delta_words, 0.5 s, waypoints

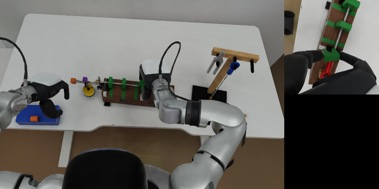R 40 710 403, -20 97 16, -22 -20 95, 30, tips -10 87 192, -11 134 195, -17 98 120, -37 101 116, -58 102 120. L -234 724 324, 19 98 -6, 25 1 97, 44, tips -6 74 201, -4 133 205, 5 92 125, 26 97 121, 46 100 126. Camera 868, 5 89 45, 100 -5 0

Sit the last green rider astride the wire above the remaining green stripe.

R left 2 up 9 away 6 tipaway 1 tipleft 1 close 19t500500500i500500500 L open 6i500499500l500500500
